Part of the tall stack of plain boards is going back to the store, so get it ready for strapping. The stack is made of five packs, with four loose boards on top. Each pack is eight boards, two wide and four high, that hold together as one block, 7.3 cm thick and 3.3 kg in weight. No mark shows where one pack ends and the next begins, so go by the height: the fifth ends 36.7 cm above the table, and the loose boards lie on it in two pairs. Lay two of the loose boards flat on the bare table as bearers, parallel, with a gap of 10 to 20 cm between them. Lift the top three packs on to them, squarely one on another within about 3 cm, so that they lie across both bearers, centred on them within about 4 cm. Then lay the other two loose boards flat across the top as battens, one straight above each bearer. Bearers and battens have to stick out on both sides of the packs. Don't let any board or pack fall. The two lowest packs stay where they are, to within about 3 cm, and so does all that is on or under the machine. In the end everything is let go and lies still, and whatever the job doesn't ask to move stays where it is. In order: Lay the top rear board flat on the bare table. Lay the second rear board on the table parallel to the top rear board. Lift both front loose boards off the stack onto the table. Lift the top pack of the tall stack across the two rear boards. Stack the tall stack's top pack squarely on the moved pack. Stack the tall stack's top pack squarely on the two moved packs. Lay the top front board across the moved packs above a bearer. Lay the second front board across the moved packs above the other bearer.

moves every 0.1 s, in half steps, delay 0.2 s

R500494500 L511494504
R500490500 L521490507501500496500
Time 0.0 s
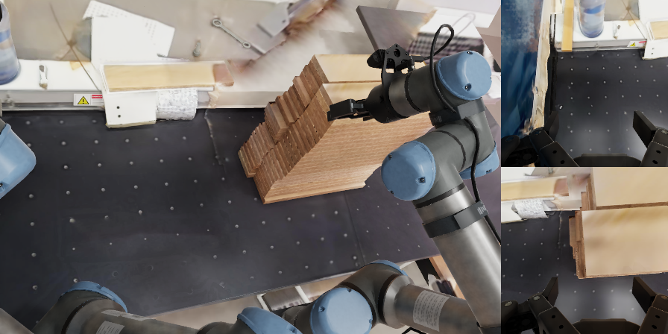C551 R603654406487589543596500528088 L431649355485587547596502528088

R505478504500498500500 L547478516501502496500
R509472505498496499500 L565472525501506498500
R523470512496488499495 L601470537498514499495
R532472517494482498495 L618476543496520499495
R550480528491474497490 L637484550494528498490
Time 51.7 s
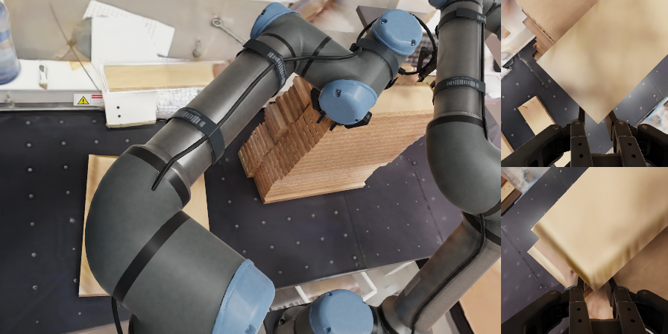C551 R671660455495599490409500542038 L597661404511597522591499458037

R499504497 L502498507482500511500
R493500489 L504498512485500507500
R495500490 L504500512490500503500
R498500495 L502500505
hold
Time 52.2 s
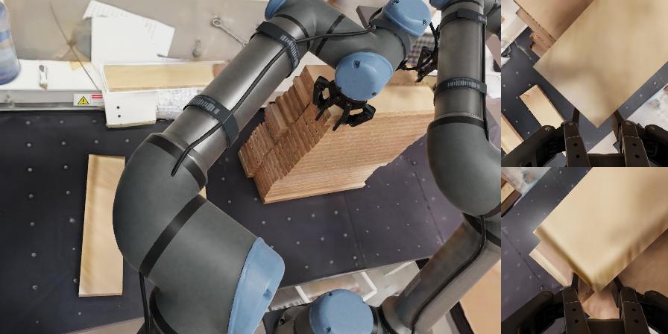C551 R671660453495599490410500543039 L597660405505599509590499457039

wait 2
R498502499 L501500503
R495502496 L502500505
R492502493 L504500506
R492500493499498502500 L503498503
R491500495 L505498504
R491498497499498504492 L506498502502500501493
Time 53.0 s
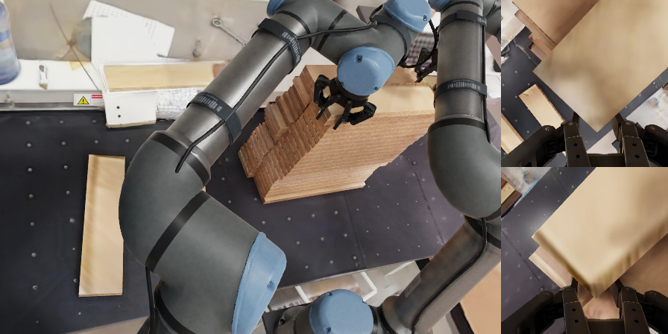C551 R671660453496599490410501543040 L598660406505599509591499458039

R492498497499500502492 L506498502502500501493
R492498497499500502492 L506498500503502499493
R492500497499500502494 L505498498501502498494
R492494497499500502495 L506492500501502498494
R494488498499500502495 L504486499501500498494
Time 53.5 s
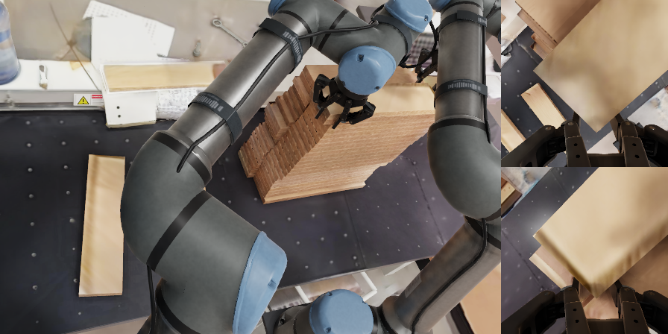C551 R671660453496599490409500542037 L597660406504599509591500458038

R494484498 L504482499
R494486500 L504484499
R494492500 L504488499
R494496500 L506494502
R494500498 L506496502
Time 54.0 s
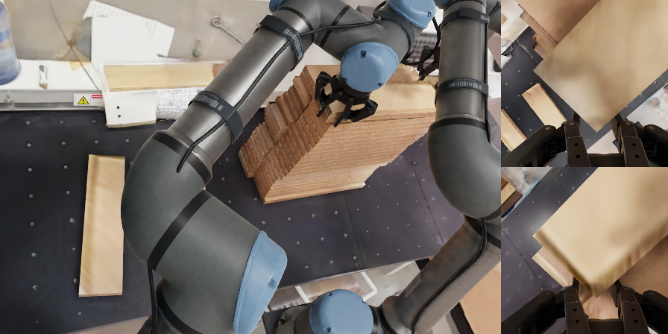C551 R671658453496599490409500542037 L597657406504599509591500458036

R494500498 L506496502
R494500498 L504498501
R494500498 L506498502
R494500498 L506498502
R494500498 L506494502
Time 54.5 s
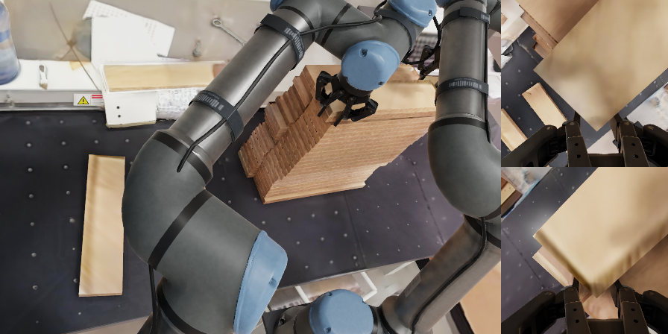C551 R671658453496599490409500542037 L597658406504600509591500458036

R494500498 L506496500
R494500498 L506496500
R494500498 L506496500
R494500498 L506496500
R486496497 L497492497
R477492498499498502490 L490490492503498497490
R454484497499494502490 L472482482503494497490
R441478494499490502490 L462474476503492497500
R412472491499488502490 L442468465501490498500
